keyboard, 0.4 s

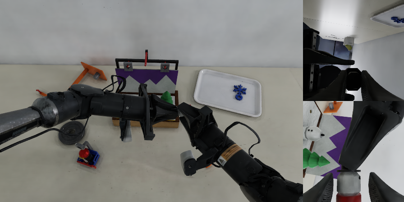R 84 409 251, -54 17 83, -17 -98 9, 42. L 50 416 261, 94 34 8, -12 11 99, 18. Camera 628, 0 81 58, 100 0 0

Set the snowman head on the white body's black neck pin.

R> d3 r1 s5 L> x6
